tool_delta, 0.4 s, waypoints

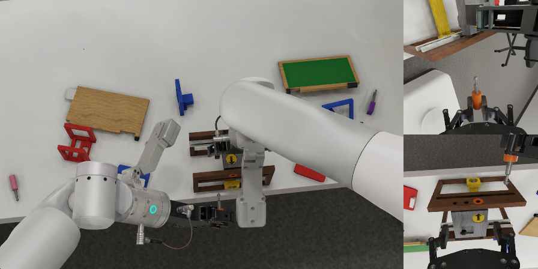R 66 939 362, -2 99 17, -100 0 -10, 70. L 28 955 239, 70 72 4, 72 -69 -5, 12. Camera 1060, 0 92 39, 100 0 0

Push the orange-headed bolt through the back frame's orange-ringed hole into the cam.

R500500500500500500501 L518504521499499493488
